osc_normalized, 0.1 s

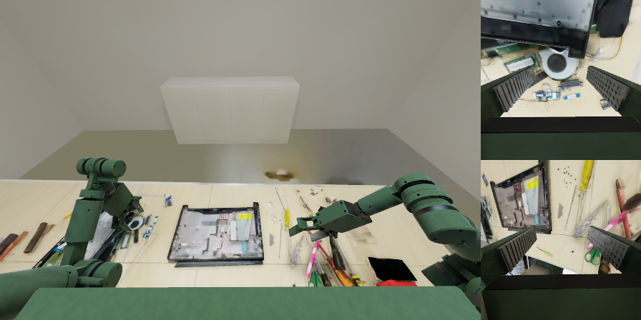R 358 -199 151, 9 45 -89, 0 -89 -45, 84. L 483 486 32, 0 0 -100, 99 -13 0, 84. Base. Camera 111 2 724, 75 1 -66, 0 -100 -1

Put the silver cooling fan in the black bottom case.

[0.000, 0.000, 0.000, 0.000, 0.000, 0.000, -0.99, -0.008, 0.001, -0.038, 0.000, 0.000, 0.000, -1.00, 0.000, 0.000, 0.000]
